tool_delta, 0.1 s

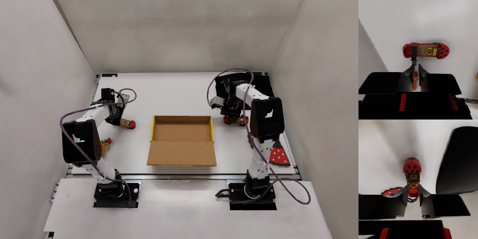R 287 890 592, 1 100 8, 23 -8 97, 23. L -360 875 555, -12 89 44, 94 24 -23, 12. Camera 946, -2 84 54, 100 2 0

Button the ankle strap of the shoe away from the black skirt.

R501497506502500500501 L490500506500509500488
